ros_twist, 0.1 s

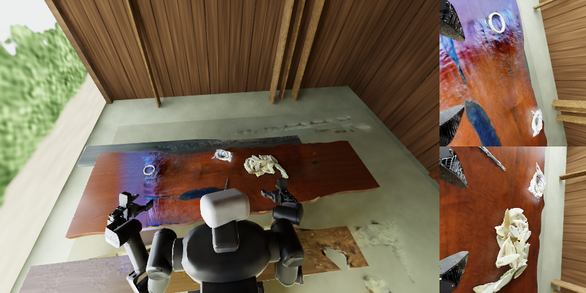R 407 -331 193, 75 14 -64, 17 -99 -1, 92. L 379 449 252, 76 -29 -58, -38 -92 -3, 92. Camera -124 19 1306, 63 -4 -78, -8 -100 -2

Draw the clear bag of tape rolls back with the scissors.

right_twist: {linear: {x: 0.014, y: 0.040, z: -0.031}, angular: {x: -0.03, y: 0.04, z: -0.18}}
right_gripper: {position: 0.092}
left_twist: {linear: {x: 0.000, y: 0.000, z: 0.000}, angular: {x: 0.00, y: 0.00, z: 0.00}}
left_gripper: {position: 0.092}
